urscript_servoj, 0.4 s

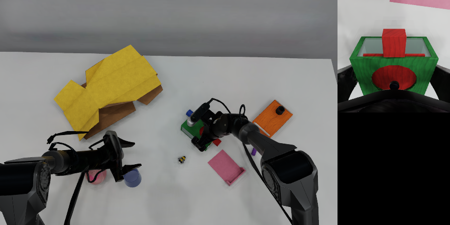R joints 17 136 -82 22 27 -44, 430 -85 25, 23 26 -94, -75 66 0, 99. L joints 3 117 -41 88 -52 -21, 318 150 106, 29 -78 -56, 94 34 2, 65. Camera 37 43 1065, 41 0 -91, 2 -100 1
servoj([0.3013, 2.3675, -1.4379, 0.3862, 0.4665, -0.7756]) # right
rq_move(2) # right
servoj([0.0585, 2.0475, -0.7107, 1.5429, -0.9002, -0.3752]) # left
rq_move(88) # left

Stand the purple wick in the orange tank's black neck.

servoj([0.2928, 2.2992, -1.3980, 0.3676, 0.4980, -0.7633]) # right
rq_move(0) # right
servoj([0.2974, 2.0662, -0.5092, 1.5587, -0.9802, -0.0716]) # left
rq_move(65) # left
